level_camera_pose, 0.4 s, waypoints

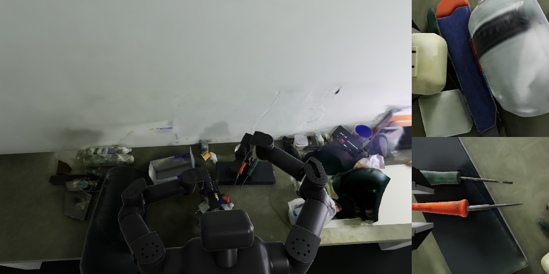R 175 1161 632, 4 100 7, -87 0 49, 37. L -5 1263 484, 11 99 4, -93 12 -34, 64. Camera 1290, -2 82 57, 100 2 0
R544790408504600507413500549037 L499816371511599504407512466064

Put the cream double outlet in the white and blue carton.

L499797372511599505407512466023
